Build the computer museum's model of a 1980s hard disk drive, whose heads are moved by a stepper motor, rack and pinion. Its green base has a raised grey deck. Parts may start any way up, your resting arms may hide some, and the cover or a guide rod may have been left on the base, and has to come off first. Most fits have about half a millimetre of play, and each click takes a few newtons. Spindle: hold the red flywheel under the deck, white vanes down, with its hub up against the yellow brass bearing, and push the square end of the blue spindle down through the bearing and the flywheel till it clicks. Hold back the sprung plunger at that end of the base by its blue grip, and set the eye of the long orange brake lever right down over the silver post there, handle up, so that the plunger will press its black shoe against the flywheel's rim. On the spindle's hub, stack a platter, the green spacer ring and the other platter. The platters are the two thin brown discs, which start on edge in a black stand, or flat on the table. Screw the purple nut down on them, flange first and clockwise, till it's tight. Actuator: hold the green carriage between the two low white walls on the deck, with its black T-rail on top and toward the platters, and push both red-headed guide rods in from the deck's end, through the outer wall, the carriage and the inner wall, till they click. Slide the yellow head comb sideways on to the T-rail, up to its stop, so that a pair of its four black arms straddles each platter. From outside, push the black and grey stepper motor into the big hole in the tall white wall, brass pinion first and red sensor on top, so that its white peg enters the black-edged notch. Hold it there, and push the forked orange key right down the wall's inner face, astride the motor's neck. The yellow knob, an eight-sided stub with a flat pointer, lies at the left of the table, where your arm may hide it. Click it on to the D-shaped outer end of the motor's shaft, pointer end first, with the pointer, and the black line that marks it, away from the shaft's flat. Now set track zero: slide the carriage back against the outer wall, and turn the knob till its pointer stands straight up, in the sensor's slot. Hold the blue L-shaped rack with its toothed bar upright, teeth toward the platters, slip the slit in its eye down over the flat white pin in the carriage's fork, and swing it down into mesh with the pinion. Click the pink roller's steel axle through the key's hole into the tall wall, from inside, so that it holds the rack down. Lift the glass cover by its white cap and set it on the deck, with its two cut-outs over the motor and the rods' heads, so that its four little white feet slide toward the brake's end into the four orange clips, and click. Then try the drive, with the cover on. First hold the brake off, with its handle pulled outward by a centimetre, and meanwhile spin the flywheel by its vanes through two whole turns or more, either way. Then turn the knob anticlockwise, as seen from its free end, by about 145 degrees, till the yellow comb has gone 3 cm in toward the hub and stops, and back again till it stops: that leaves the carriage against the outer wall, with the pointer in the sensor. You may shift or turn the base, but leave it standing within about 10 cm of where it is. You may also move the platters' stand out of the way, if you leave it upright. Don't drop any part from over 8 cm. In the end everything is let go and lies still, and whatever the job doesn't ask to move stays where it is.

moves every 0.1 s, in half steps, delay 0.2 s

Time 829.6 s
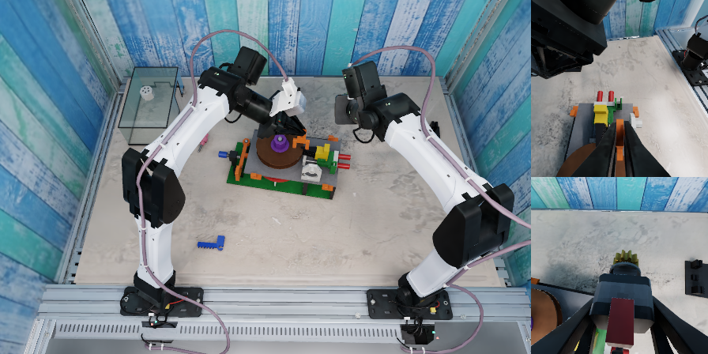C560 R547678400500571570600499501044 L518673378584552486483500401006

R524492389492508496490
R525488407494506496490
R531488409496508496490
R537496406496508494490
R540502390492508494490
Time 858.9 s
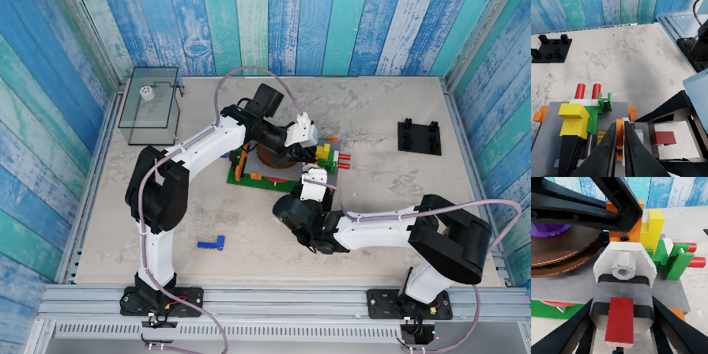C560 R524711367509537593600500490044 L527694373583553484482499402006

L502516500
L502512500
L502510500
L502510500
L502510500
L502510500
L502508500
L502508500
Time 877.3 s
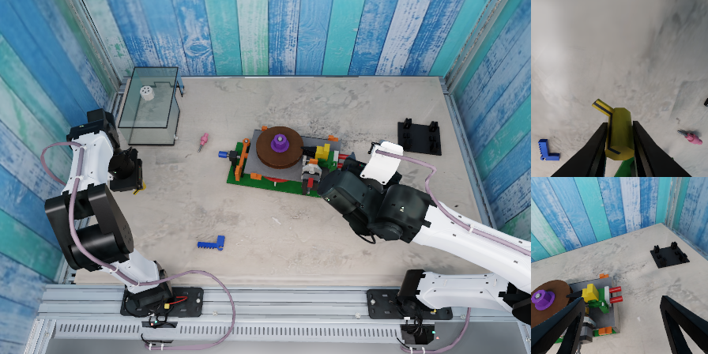C560 R552668357523538590594516469068 L412711366505599513489488599021

R519482555507522524500 L523454439502528530490
R521478559511522525500 L517452447506528530490
R527476563513522527500 L511458448508528532490
R527476559513522525500 L508468454506524530490
R531472560515520525500 L507474480510526531490
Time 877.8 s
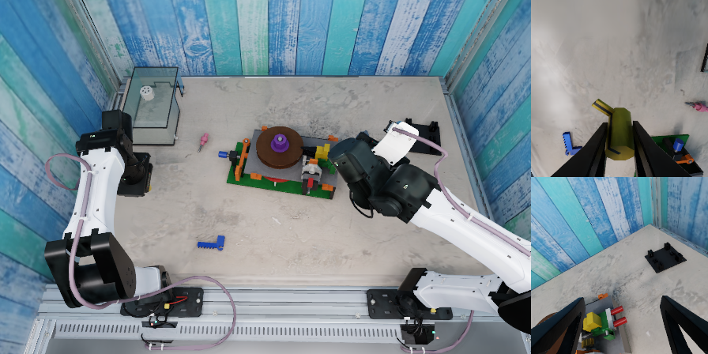C560 R559664367533538586584529455068 L420701358495598520507480598021

R535470562517520525500 L504484508512524531490
R539472560517520525500 L503492520512524531490
R543468560519520523500 L506492538518524531490
R547466558521520523500 L509486559526524531490
R549466557521520521500 L513484567531524530490
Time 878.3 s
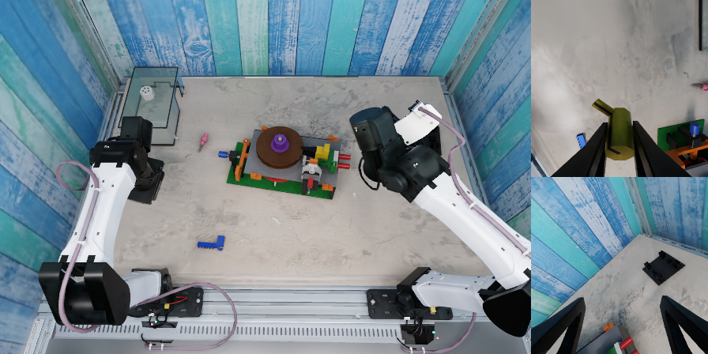C560 R569659376543536583571544444068 L425699355488596525526478594021

R558468549523520519500 L518482571533524528490
R562470543525520519500 L522484573533522528490
R568472538525520519500 L526484573533522528490
R564474531525518517500 L538480576535522528490
R559474525525514515500 L546476576539524528490
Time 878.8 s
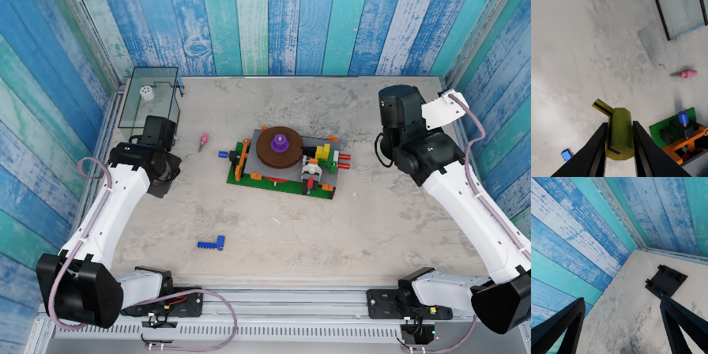C560 R583653383553532578556556439068 L432699364483590539543471585021

R541478522521508513500 L541474568537520524490
R521486517516504509500 L545472564539518522490
R505492514512498507500 L553468563543518520490
R499494512510498505500 L553468557541518520490
R499496512508498504500 L559464553541516518490
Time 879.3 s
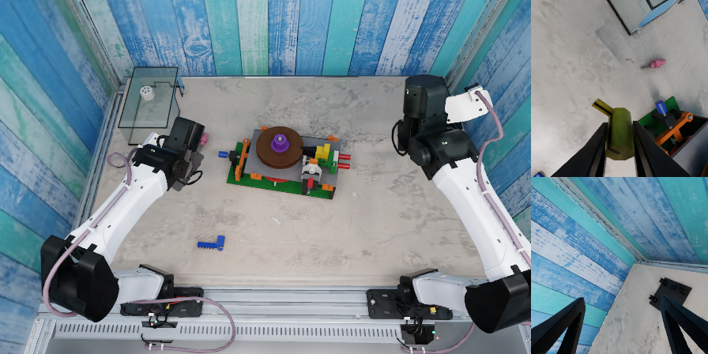C560 R593650385560528575546565439068 L444699372483582555560464572021

R501498510508498504500 L563458551543514516490
R501498510508498504500 L568458546543514514490
R502500508506498502500 L570458538546514510490
R500504504 L572456532546512508490
R498506502 L577452526548512506490
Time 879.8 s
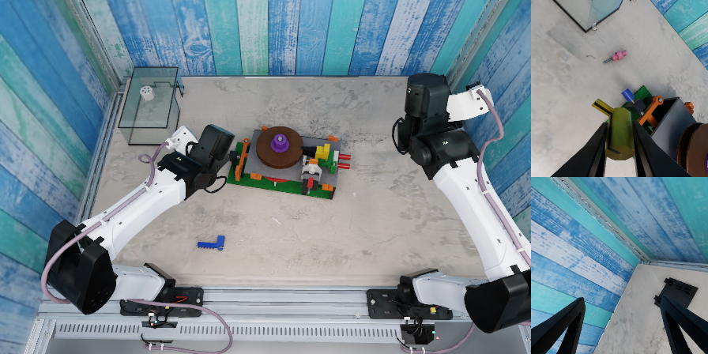C560 R593649386559527577545567442068 L459697378488571570572458555021

L581448520546512504490
L579448512546510502490
L580446506546508500490
L554452507538504500490
L550452501538502496490
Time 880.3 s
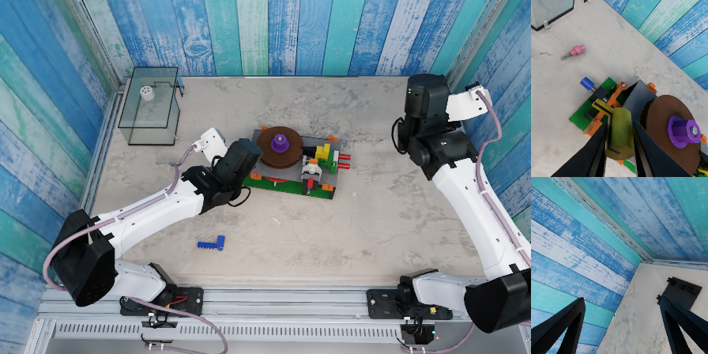C560 R593649387558526577545568443068 L476694377498557582580451535021

L553450491538502494490
L569450480540506492490
L551454487534502494490
L545454484532500492490
L545452476533498488490
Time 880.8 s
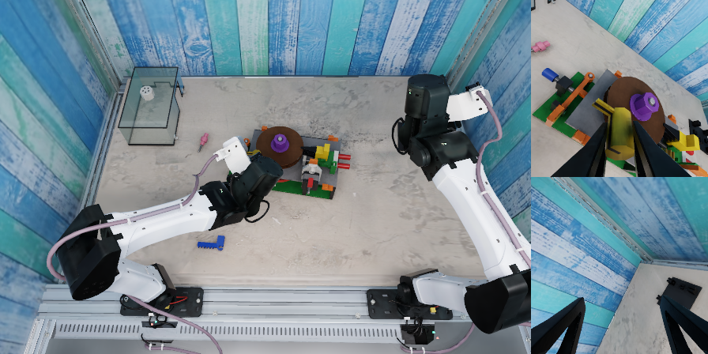C560 R593649387558526577545568443068 L490691373509544590582446519021

L560452461535502488490
L541458472529498489490
L534458468529498485490
L532456460529498483490
L543458444529500481490
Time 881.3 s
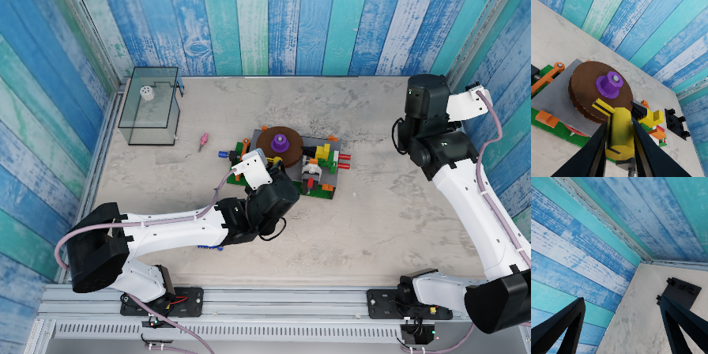C560 R593649387558526577546568443068 L502688366517532593580441506021

L532460460525498483490
L524464459523494481490
L523468451521494479490
L531470434521498477490
L521474451517496481490
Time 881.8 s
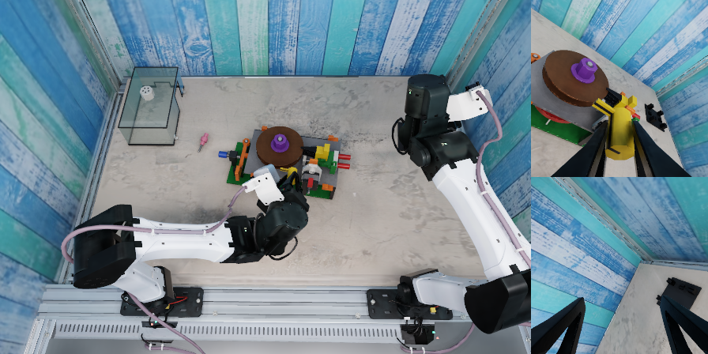C560 R593649387558526577546568443068 L511686355526521594576435494021

L511502477515492485490
L508528494511488487490
L516554495509490488490
L510532493509492488490
L506528496509492486490
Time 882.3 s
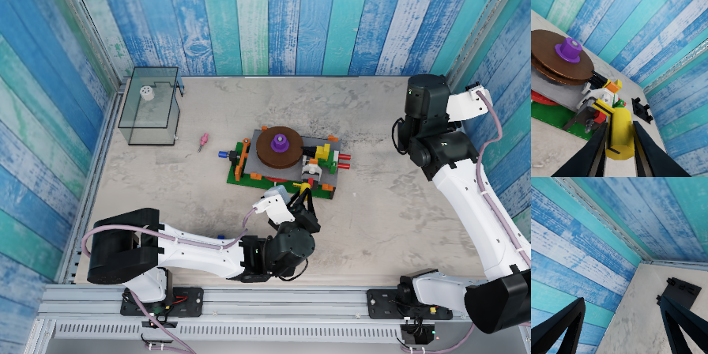C560 R593649387558526577546568443068 L518691347530514594572432487021

L502526502507490484490
L500530504507490486490
L498532506507492490490
L494522508507492488490
L493514510507492488490
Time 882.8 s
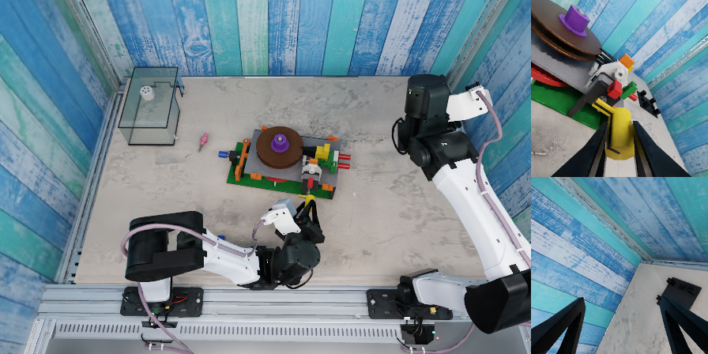C560 R593649387558526577546568443068 L521703346530513594572432487021

L493510514505492488490
L493504516505492490490
L493500518505492490490
L493500520504492492490
L493500522504494494490
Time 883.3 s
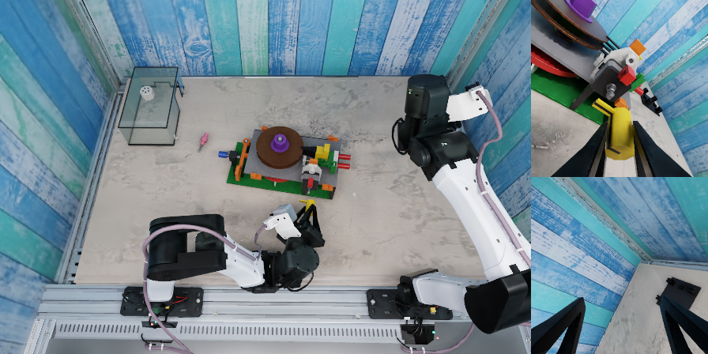C560 R593649386558526577546568443068 L522709347530512595570430486021

L495500522504494494490
L497498522504496494490
L497496516504496494490
L497492512504498494490
L498488508504498494490
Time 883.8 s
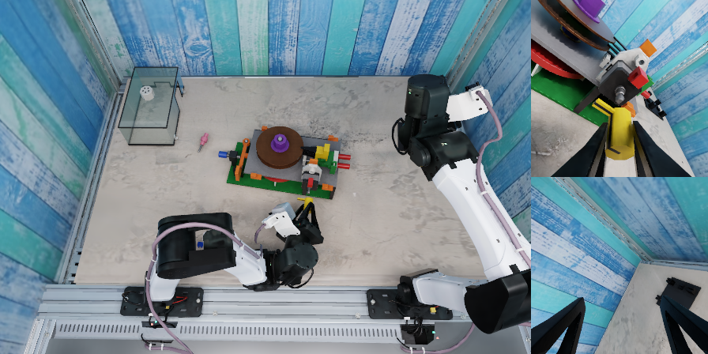C560 R593649386558526577546568443068 L521711349528511595570430488021

L498488508504498496490
L496490508
L496492508
L496494508
L496496506
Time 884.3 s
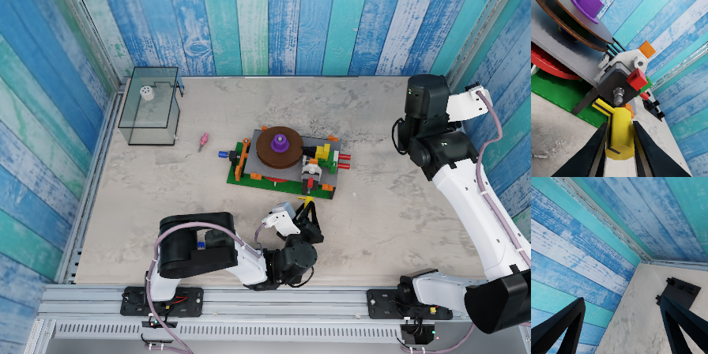C560 R593649386558526577546568443068 L522711350528510595569429487021

L498498502
hold
hold
hold
hold
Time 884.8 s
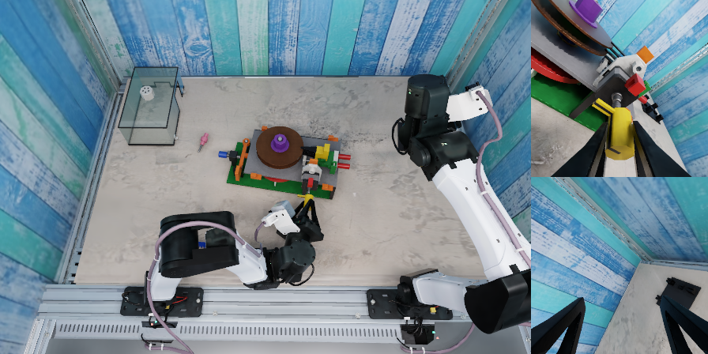C560 R593649386558526577546568443068 L522710351528509596569428487021

L500504502
L500504504498502502490
L498502506
L496500508
L498498506
L500496504
L502496500
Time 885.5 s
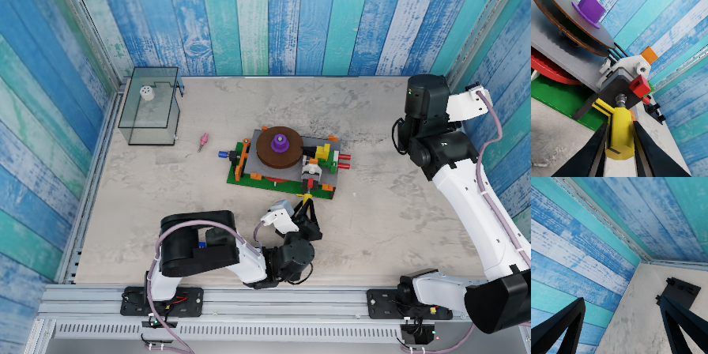C560 R593649386558526577546568443068 L521711352527509596569429487021

L502496500
L502496500
L502496500
L502496500
L500496500
L500496500
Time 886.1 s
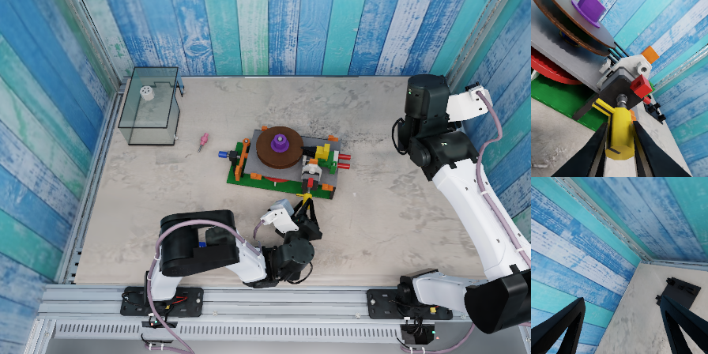C560 R593649386558526577546568443068 L521711352528509596569429487021

L500496500
L500494500
L500494500
L500492500
L500492500
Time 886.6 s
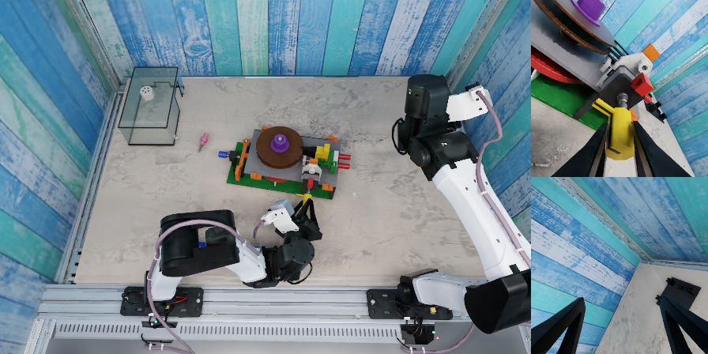C560 R593649386558526577546568443068 L521711352528510596570430487021

L500492500
L500494500
hold
hold
hold
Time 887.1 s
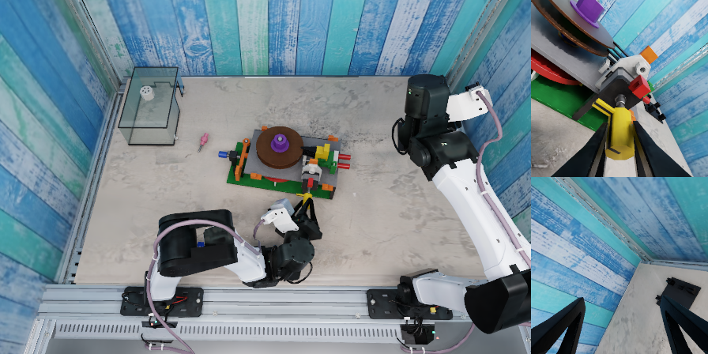C560 R593649386558526577546568443068 L521710352528510596570429487021

hold
L502500504
L504500506
L504498508
L505498510
L506498506
L506498504
L506498504
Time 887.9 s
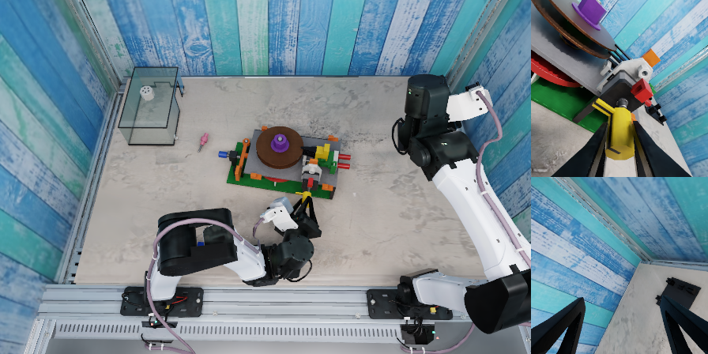C560 R593649386558526577546568443068 L520710353527510596570429487021

L506498504
L506498504
L506498504
L506498504
L504496502
L504496500
L504498498
hold
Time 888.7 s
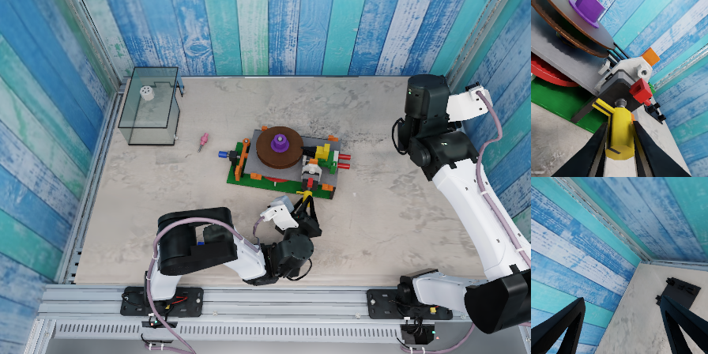C560 R593649386558526577546568443068 L521710354529510595569429487021

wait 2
L502502506
L503502514500498502490
L503502518
L503500520
L503500518
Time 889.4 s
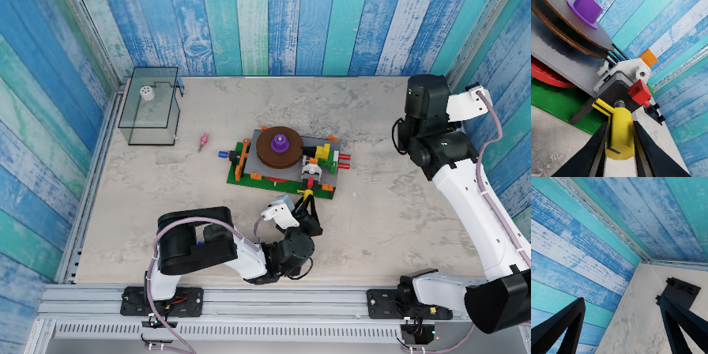C560 R593649386558526577546568443068 L521710354528510595569429487021

L501498520500496498490
L497498522500494496490
L497498522500494496490
L495498516502496496490
L495498514502496494490
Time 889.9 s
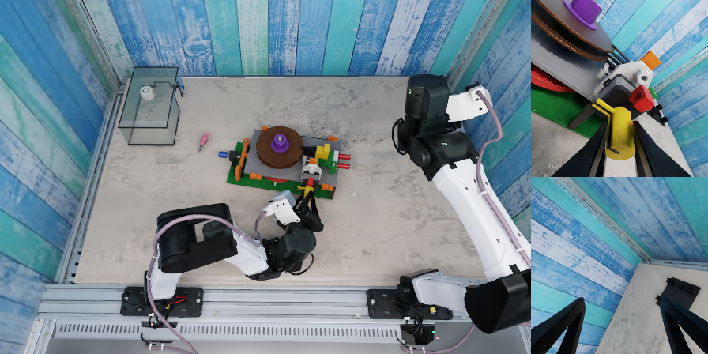C560 R593649386558526577546568443068 L522710357528511595570430488021

L495498510502494494490
L493498510502494494490
L493498510502494494490
L493496510502494494490
L494496508502494496490
L494496508
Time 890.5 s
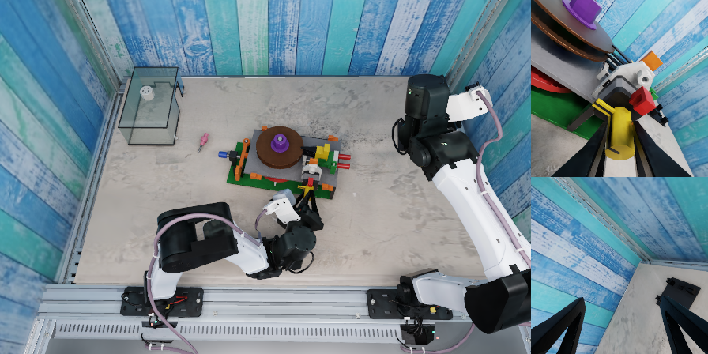C560 R593649386558526577546568443068 L522710357528511595570430488021

L494496508
L494496508
L498498504502498496490
L500500500
L500500500504498508490
L500500500505498520490
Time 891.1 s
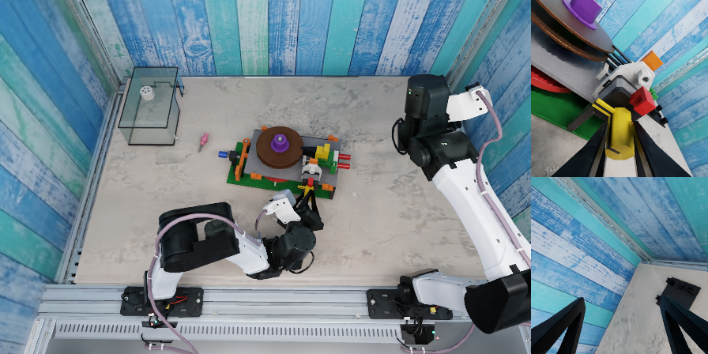C560 R593649386558526577546568443068 L522710357528511596570430488021

L500498500506500534490
L502498500508498546490
L502498500509498555490
L502498500509498561490
L502500500509500563490
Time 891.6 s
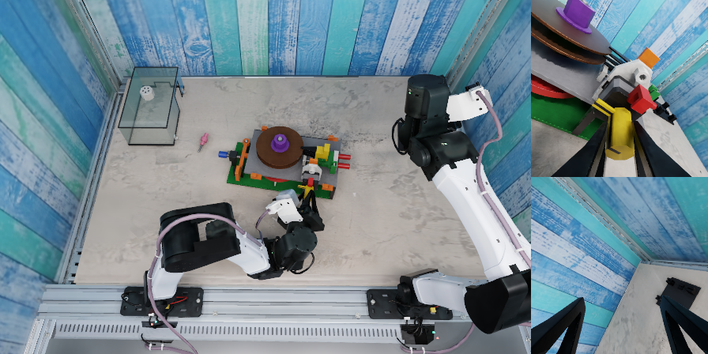C560 R593649386558526577546568443068 L522710357526511596579440485021

L500500500509500565490
L500500500509500565490
L500500500509500565490
L500500500509500565490
L500500500509500565490
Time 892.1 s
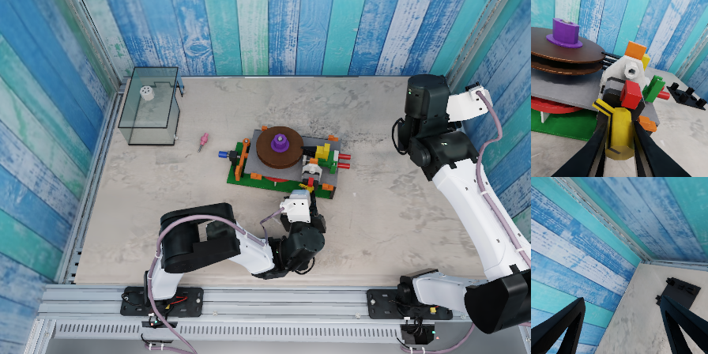C560 R593649386558526577546568443068 L523710358521512597594471483021

L502500500509500565490
L502500500509500565490
L500500500509498565490
L502500500511498563490
L502500500511498563490
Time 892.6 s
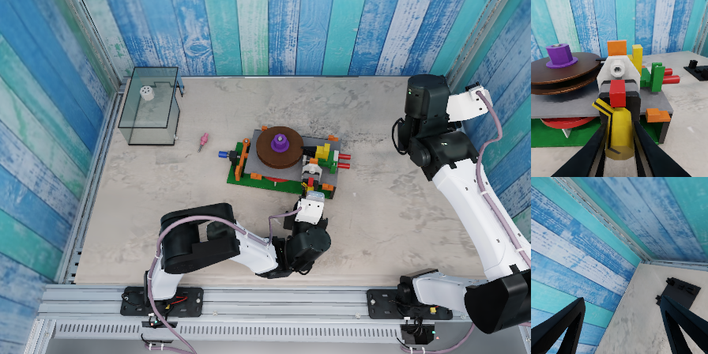C560 R593649386558526577546568443068 L523710357517513598598507482021

L502500500511498563490
L502500500509498563490
L502500500509498561490
L502502500509500561490
L502502500509500559490
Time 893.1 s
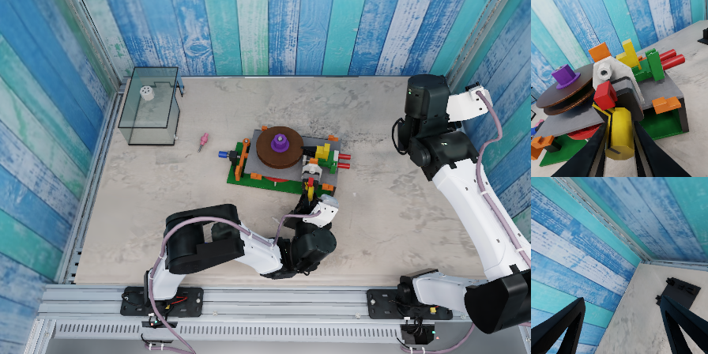C560 R593649386558526577546568443068 L523710357512512599589543484021

L500502500507500550490
L502502500508498542490
L502500500505498526490
L500500500503498516490
L500500500502500506490
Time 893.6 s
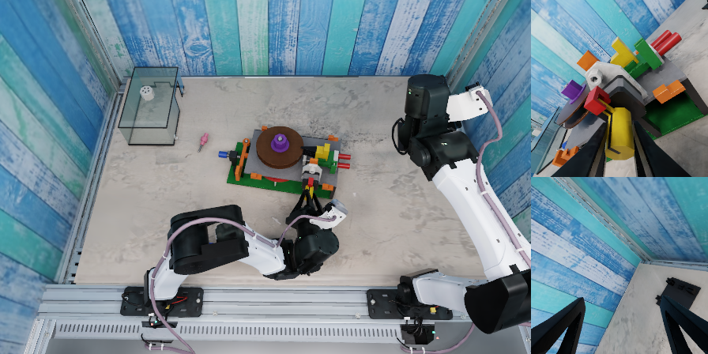C560 R593649386558526577546568443068 L523710357509510599571569487021

hold
hold
hold
hold
hold
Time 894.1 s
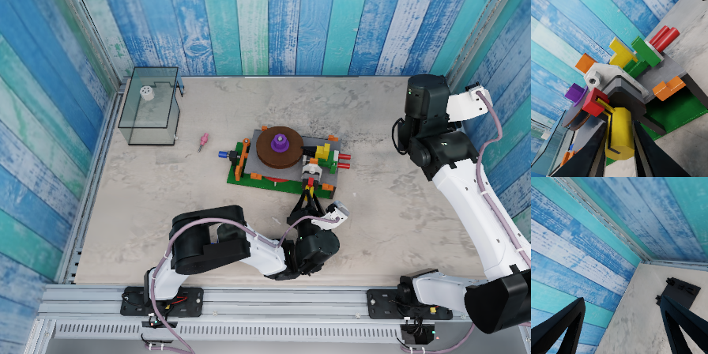C560 R593649386558526577546568443068 L523710357508510599566574487021

hold
L500500498
L500500498500498494490
L500500498500498494490
L500500498500500494490
L500500498500500494527
L500500498500498494527
L500500498500498494523
L500504496
L498506496
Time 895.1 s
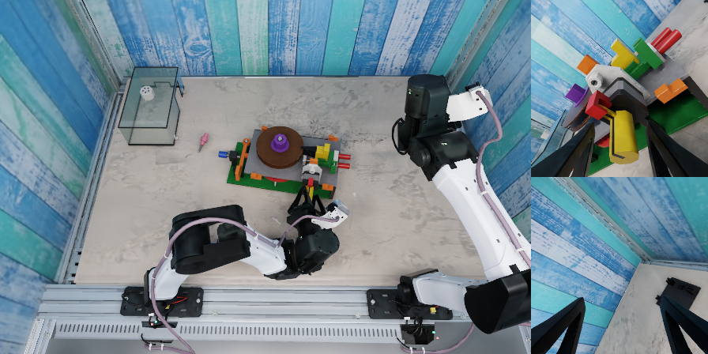C560 R593649386558526577546568443068 L524709358508509599568573488046

L498508496
L498508496
L500504492
L503502486
L505496476
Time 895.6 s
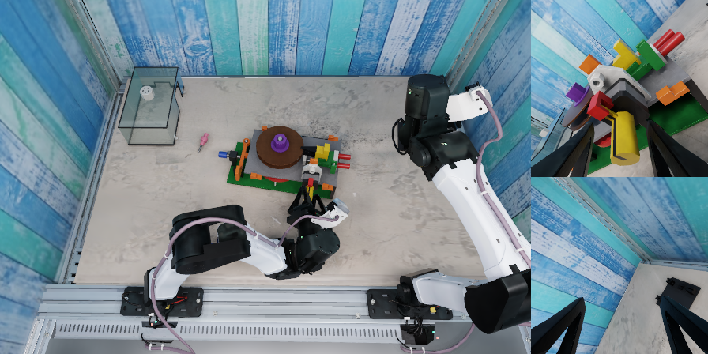C560 R593649386558526577546568443068 L523709358507509599570571489046

L508492468
L512484457498502506500
L513474451498502506500
L500432458498502506500
L486392465
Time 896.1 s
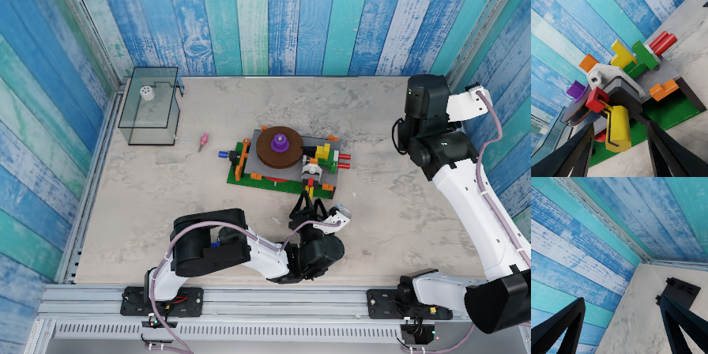C560 R593649386558526577546568443068 L525709354507509599570571488047

L466384500490502503500
L452402532482504505500
L452444542477506513500
L442480547467508516500
L436494543459512516500
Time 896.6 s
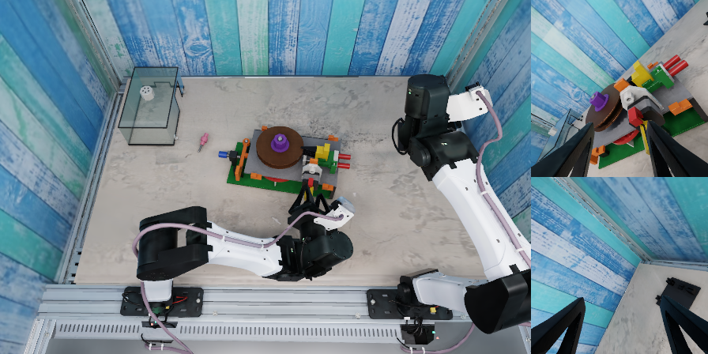C560 R593649386558526577546568443068 L522693352508512599572568486047

L438492531459512512500
L429488520458510506500
L423492510454508504500
L426500502458508504500
L418500494456504502500
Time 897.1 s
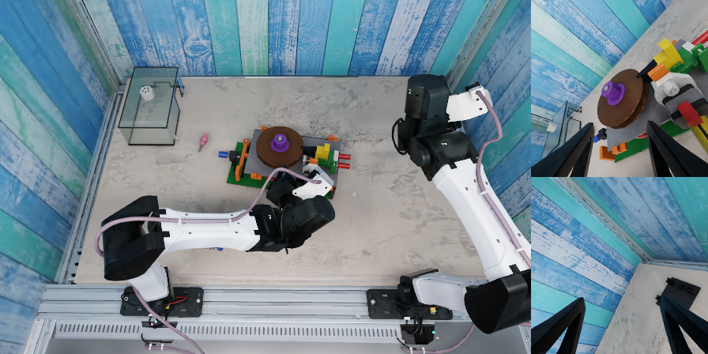C560 R593649386558526577546568443068 L510690362507532595568568472047

L413502484454502502500
L419502480456502500500
L413500470456500498492
L410504459456498498492
L414504458458498498495
